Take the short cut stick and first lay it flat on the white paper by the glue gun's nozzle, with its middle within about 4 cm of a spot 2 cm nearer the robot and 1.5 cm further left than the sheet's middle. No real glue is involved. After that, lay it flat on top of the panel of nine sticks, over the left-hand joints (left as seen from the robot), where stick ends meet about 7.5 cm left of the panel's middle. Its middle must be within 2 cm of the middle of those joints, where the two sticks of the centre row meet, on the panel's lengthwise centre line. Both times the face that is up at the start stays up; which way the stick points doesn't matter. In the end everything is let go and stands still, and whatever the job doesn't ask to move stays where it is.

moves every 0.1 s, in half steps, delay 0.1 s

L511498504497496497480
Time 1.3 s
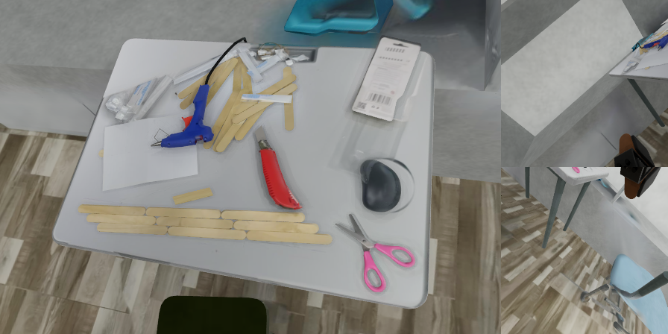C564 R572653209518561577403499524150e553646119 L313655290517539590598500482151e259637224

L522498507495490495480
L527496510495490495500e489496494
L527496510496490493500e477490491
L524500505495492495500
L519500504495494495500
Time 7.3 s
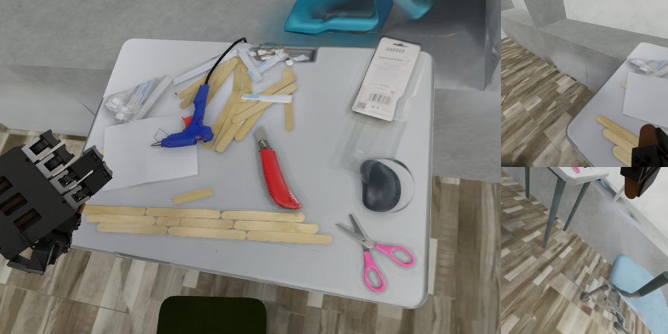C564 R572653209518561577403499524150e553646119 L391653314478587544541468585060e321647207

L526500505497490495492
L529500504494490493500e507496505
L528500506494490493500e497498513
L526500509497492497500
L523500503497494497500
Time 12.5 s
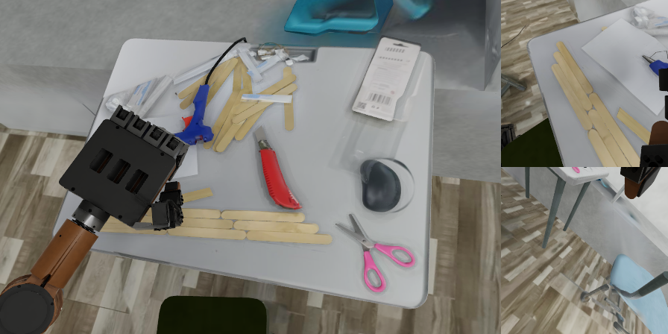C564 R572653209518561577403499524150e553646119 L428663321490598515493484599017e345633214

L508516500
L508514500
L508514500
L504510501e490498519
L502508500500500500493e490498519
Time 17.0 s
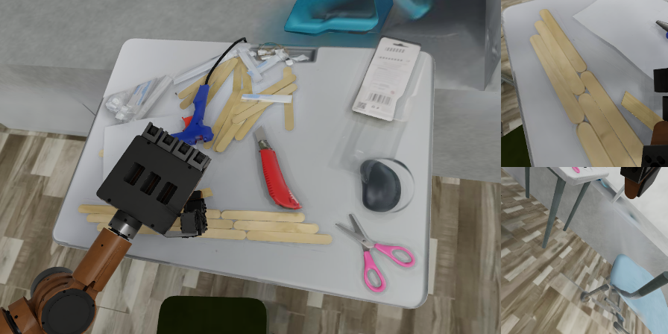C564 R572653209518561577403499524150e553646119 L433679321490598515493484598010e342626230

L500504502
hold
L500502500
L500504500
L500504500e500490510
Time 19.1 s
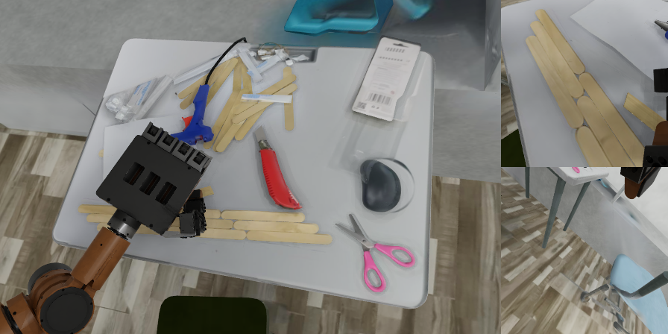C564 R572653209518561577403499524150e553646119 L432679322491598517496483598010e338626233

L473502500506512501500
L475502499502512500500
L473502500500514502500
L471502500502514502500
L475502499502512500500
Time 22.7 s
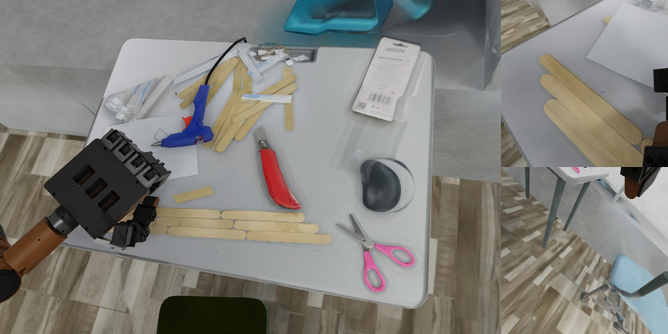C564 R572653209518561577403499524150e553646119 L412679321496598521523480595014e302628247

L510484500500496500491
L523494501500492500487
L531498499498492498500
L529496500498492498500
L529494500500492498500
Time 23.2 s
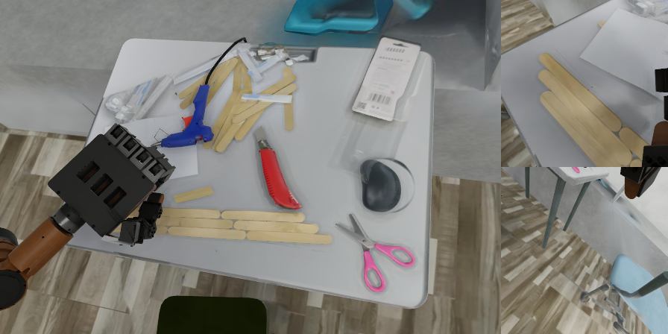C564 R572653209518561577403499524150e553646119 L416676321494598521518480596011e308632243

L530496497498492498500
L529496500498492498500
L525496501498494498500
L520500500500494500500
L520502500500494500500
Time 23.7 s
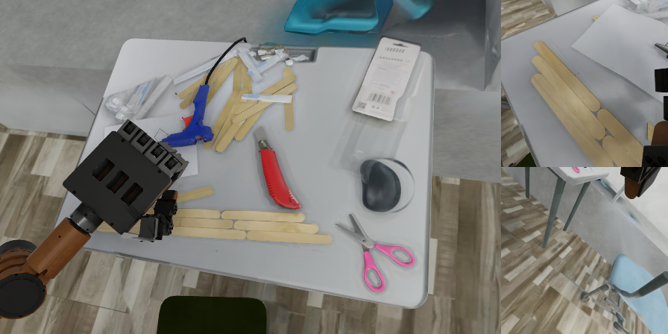C564 R572653209518561577403499524150e553646119 L423675322493598520511481598011e319633238

L520502500498494498500
L516500500
L514502499500496500500
L515502501
L514502499500496500500
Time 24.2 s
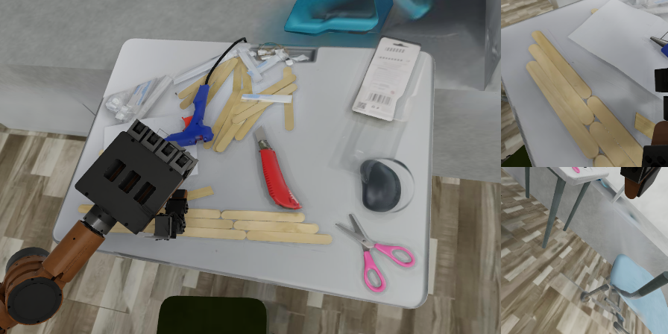C564 R572653209518561577403499524150e553646119 L427676322493598519507481598011e326632235

L512500499
L512500499498496498500
L509500502
L508502500
L508500500500498500500
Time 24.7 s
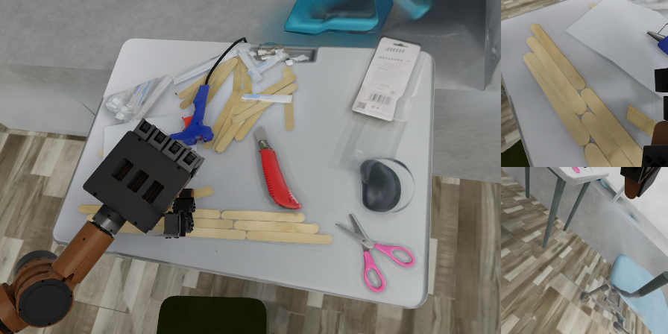C564 R572653209518561577403499524150e553646119 L430676322493598518504482598011e331630235

L508500500
L506500499
L504500499500498500500
L506500501
L506500501
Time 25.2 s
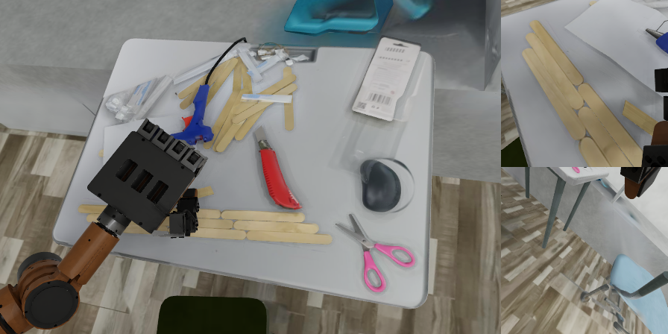C564 R572653209518561577403499524150e553646119 L432677322492598518502482598011e333629234

L504500499500498500500
L506500499
L506500501
L504500501500498500500
L504500499
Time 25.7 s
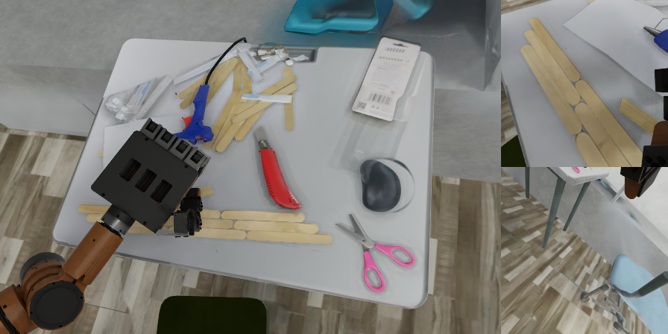C564 R572653209518561577403499524150e553646119 L433677322492598518501482598011e336627234

L506500499
L506502501
L504500501500498500500
hold
hold
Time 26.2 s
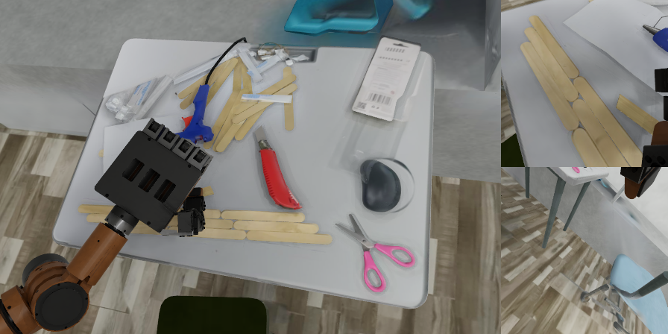C564 R572653209518561577403499524150e553646119 L434677322492598518499482598011e338626234

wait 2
L500502498
L500504498
L500506500
L500506500
L500504500
L500504500
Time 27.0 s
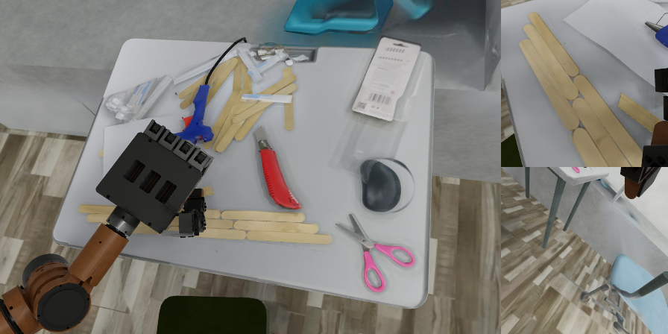C564 R572653209518561577403499524150e553646119 L434678322492598517499482598011e338625234

hold
L500502500
L502504498
L502506498
L500506500
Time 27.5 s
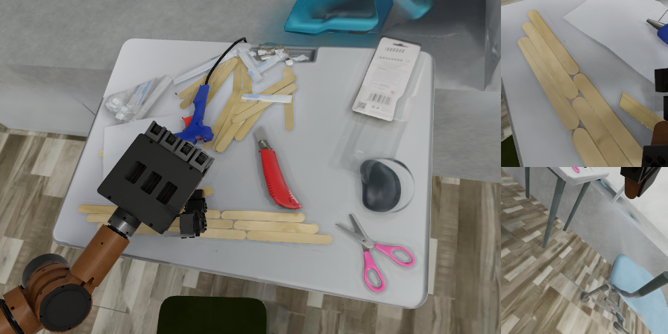C564 R572653209518561577403499524150e553646119 L434679322492598517499483598011e339625234

hold
hold
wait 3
L500504500
L500504500
L500502500
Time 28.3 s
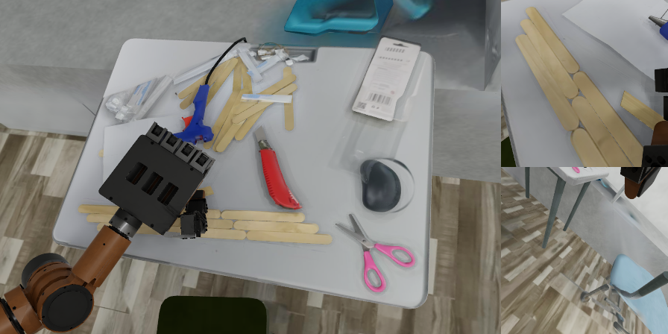C564 R572653209518561577403499524150e553646119 L434680322492598517499482598011e339624235

hold
hold
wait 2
L500502500
L500504500
hold
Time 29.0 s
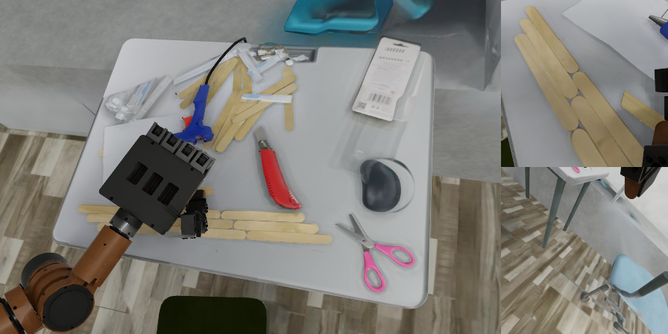C564 R572653209518561577403499524150e553646119 L434680322492598517499482598011e339624235

hold
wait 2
L489502498500508500500
L477502499500518500500
L469502501500520502500
L469502501502518502500
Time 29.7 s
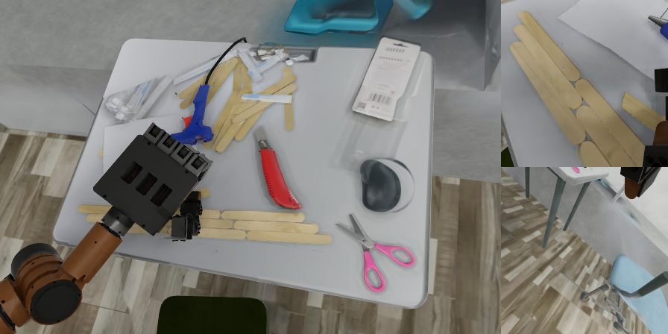C564 R572653209518561577403499524150e553646119 L431680322494598518508483598010e331627238

L471502500502514502500
L472502502500508502500
L476502501500506500500
L478502501500506500500
L482502500500506502500
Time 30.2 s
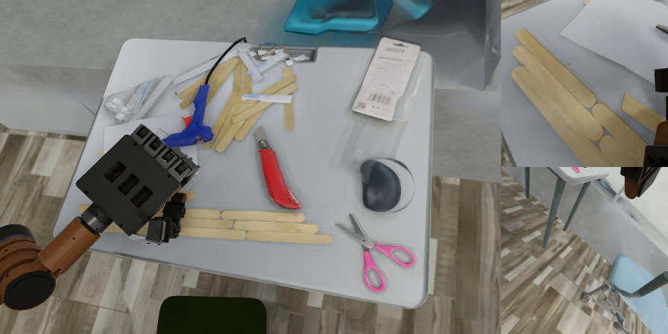C564 R572653209518561577403499524150e553646119 L425680321496598519518482597010e318628244

L484502500500506502500
L486500501
L488500501500504500500
L488502501
L488500503502504502500
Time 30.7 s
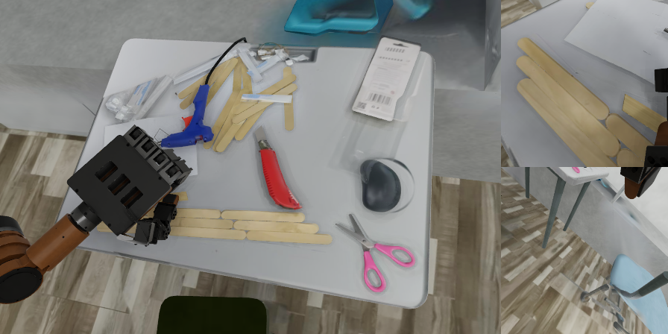C564 R572653209518561577403499524150e553646119 L421681321496598519522483596010e312626248

L490500500
L490500500
L492502500500502500500
L492502500e488488513
L492500500500502500500
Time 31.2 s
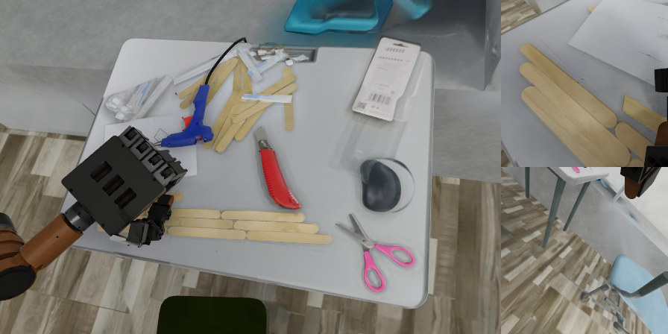C564 R572653209518561577403499524150e553646119 L419681321497598519524482595010e309625249

L494500499
L494500501500502502500
L494500501
L494500501500502500500
L496502499
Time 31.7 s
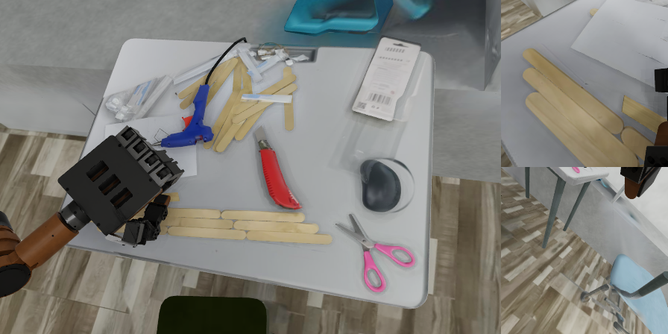C564 R572653209518561577403499524150e553646119 L417681321497598519526482595010e307623251

L494500501500502500500
L494500499
L494500501502502502500
L496502501e496486511
L494500501
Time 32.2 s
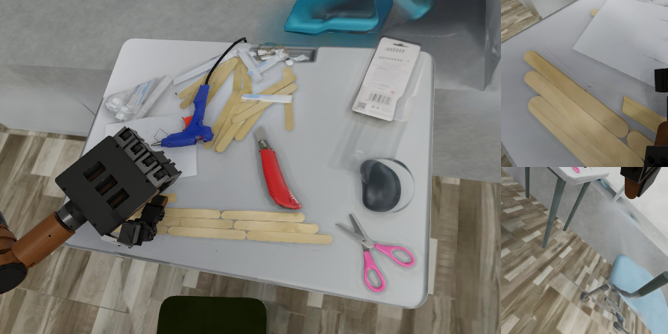C564 R572653209518561577403499524150e553646119 L416681321497598520528482594010e305622253

L494500499500502500500
L496502499
hold
hold
hold
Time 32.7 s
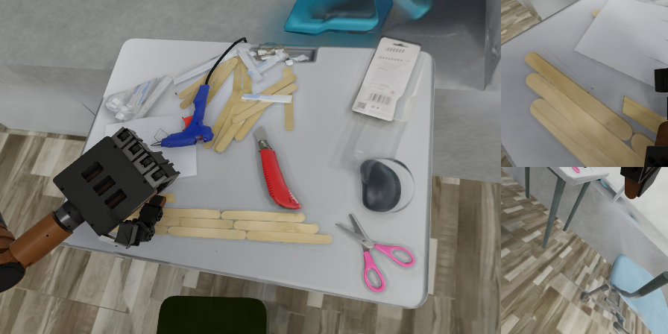C564 R572653209518561577403499524150e553646119 L415681321498598520529482594010e304620254

hold
L494498501509500504500
L490496502516500509500
L484500500509502504500
L478502501
L474502504
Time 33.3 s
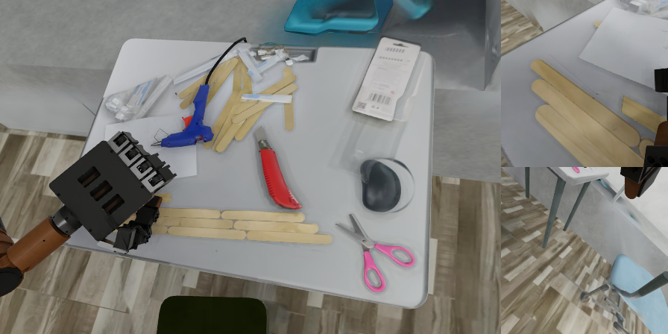C564 R572653209518561577403499524150e553646119 L413680321495596527530476592010e303622253

L478500503500502500500
L480500502
L482500504500502500500
L488502503
L488502503
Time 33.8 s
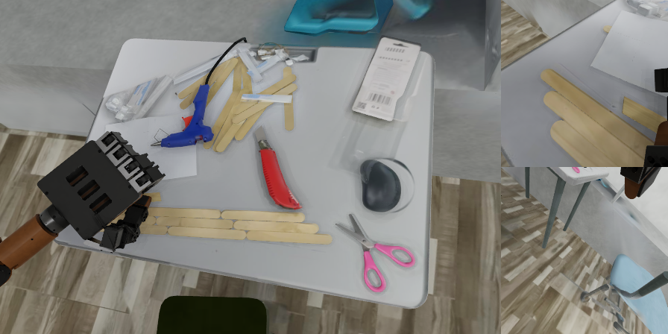C564 R572653209518561577403499524150e553646119 L408680322496596527531476592010e297619255

L486500501500502502500
L486500501e490482512
L488500503e494484511
L492500502
L492502502500502500500
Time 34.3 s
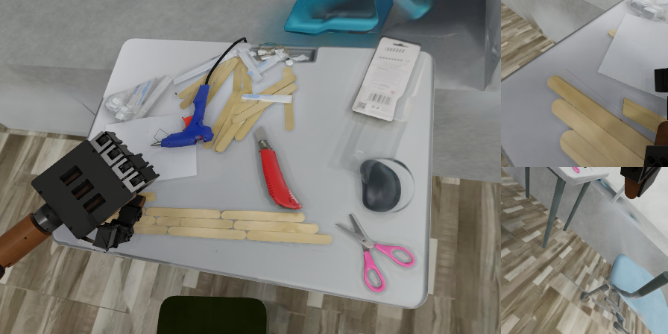C564 R572653209518561577403499524150e553646119 L405680322495596527533476591010e295617257

L492502502
L490500502
L492500500
L494500501
L494500501
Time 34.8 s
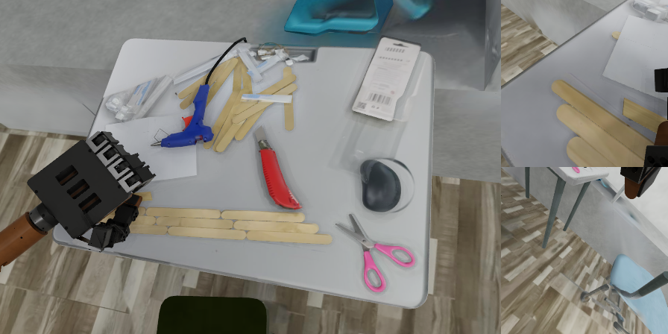C564 R572653209518561577403499524150e553646119 L403680322495596527533476591010e293616257

L494500501
L496502501500502500500e500486508
L496502501e500484510
L494500501
L494500499
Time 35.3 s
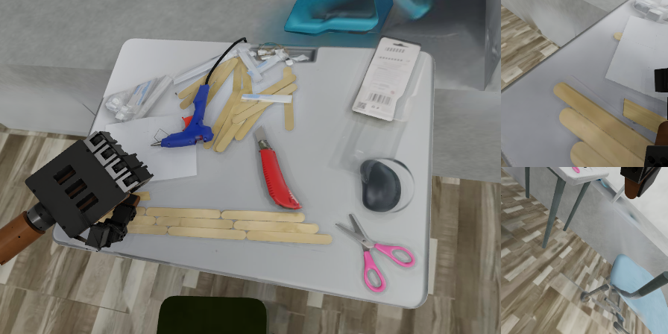C564 R572653209518561577403499524150e553646119 L402680323496596527534476591010e293614258

L494500501
L494500501
L494500501
L496502501
Le501490506
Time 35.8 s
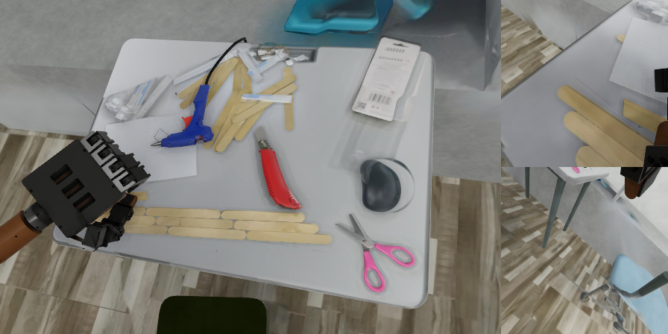C564 R572653209518561577403499524150e553646119 L400680323496596527534476591010e292613259

Le501490506
hold
hold
hold
L488500501500502500500
L476500501
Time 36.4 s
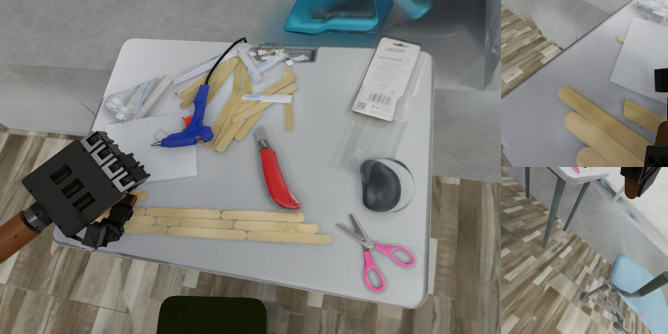C564 R572653209518561577403499524150e553646119 L400680323496596527534476591010e292612259

L470500503500502502500
L476502503
L478500503500502500500
L474500502
L470500504
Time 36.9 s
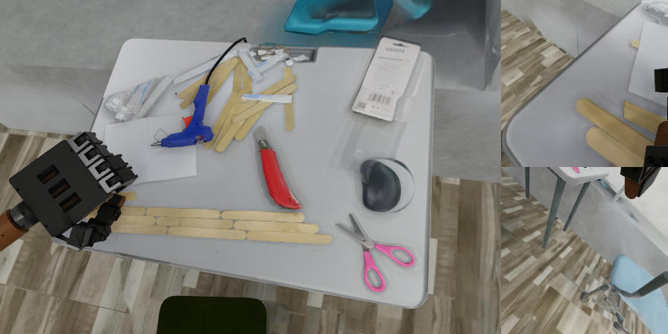C564 R572653209518561577403499524150e553646119 L393680323496596527536476590010e287609261

L476502503500502500500
L476502503e492480508
L472500504e490478508
L472500504500502502500
L476500503
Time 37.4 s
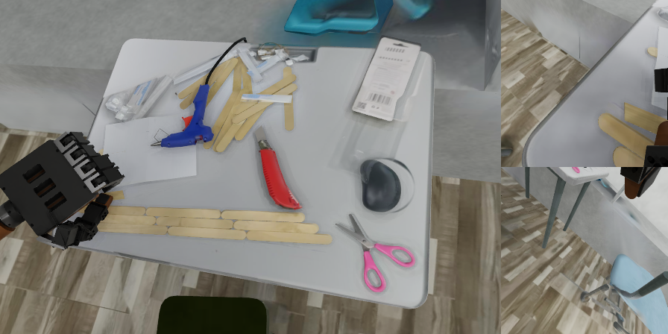C564 R572653209518561577403499524150e553646119 L387680324497596527537476590010e284605262

L474500504502502500500
L472500504
L472502504
L476502503500502500500
L486500501e501484506
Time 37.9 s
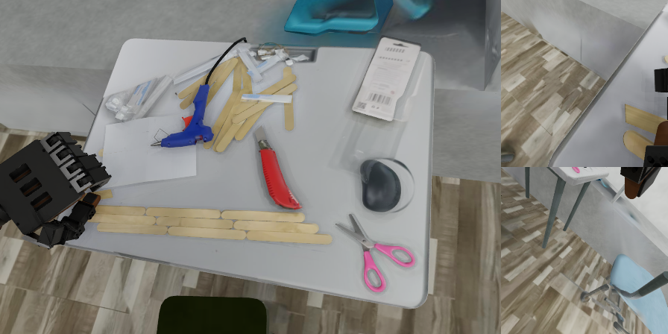C564 R572653209518561577403499524150e553646119 L380680325498596527539476589010e280602262

L486500503
L484500503
L482500504
L484500503
L484500503
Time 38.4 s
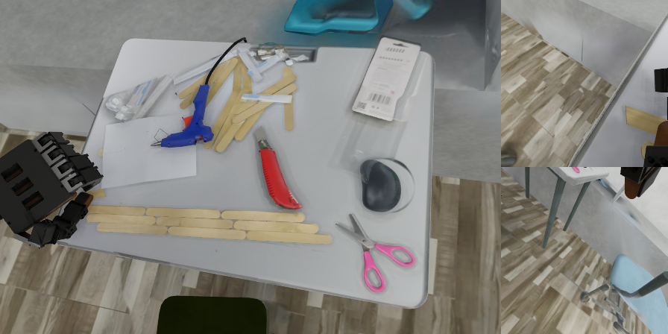C564 R572653209518561577403499524150e553646119 L375680325498596527539476589010e279599263

L488500503
L492502502
L492502502e512482510
L490500502e512482510
L492500502
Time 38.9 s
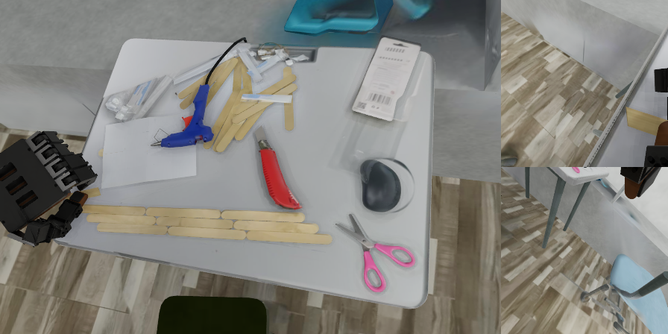C564 R572653209518561577403499524150e553646119 L372680326498596527539476589010e281595265

L492500500
L494500499
L494500501
L494500501
L494502501
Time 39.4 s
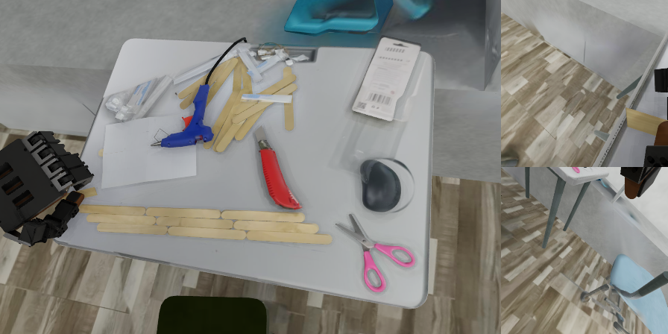C564 R572653209518561577403499524150e553646119 L371680326498596527539476589010e282593266

L496502501
L496500501
L496500501e511488506
L496500501e511488506
L496500501
